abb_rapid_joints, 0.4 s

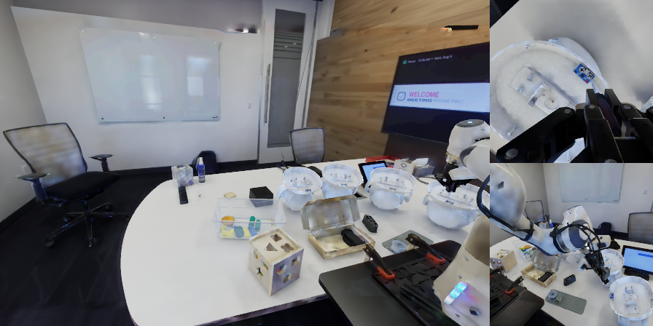R joints -116 48 62 -120 -90 139 38, 348 -536 250, 9 -40 -91, 59 76 -27, 14. Camera -150 634 655, 89 -29 -35, -29 -96 3
MoveAbsJ [-115.7,47.7,61.6,-119.9,-90.0,138.9,38.3], vmax, fine, tool0;
g_MoveTo 13.7;

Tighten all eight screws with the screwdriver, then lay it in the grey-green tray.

MoveAbsJ [-115.5,47.6,61.4,-119.9,-90.4,138.7,91.5], vmax, fine, tool0;
g_MoveTo 0.0;
